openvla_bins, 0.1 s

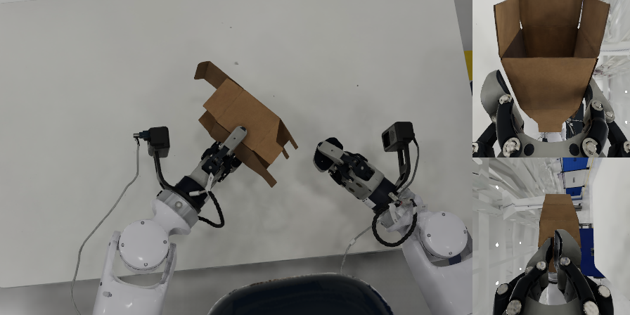R 149 -16 1142, -77 -63 5, -15 26 96, 2. L 2 -32 1132, 61 -73 31, 16 -28 -95, 91. Camera 1297, 0 -23 -97

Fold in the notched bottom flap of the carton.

128 127 128 128 128 128 8 128 128 128 128 128 128 109
